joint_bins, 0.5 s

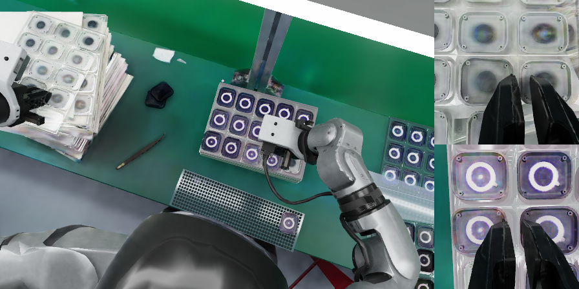R joints -59 -33 53 8 3 36 66, 283 -28 56, -6 42 -90, 99 15 0, 10. L joints 64 73 83 -15 -81 68 -15, 163 380 184, 54 6 -84, 11 -99 0, 10. Camera 102 20 720, 20 9 -98, 43 -90 0

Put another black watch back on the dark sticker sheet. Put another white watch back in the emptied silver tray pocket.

126 126 127 123 129 133 130 29 128 128 128 128 128 128 128 27
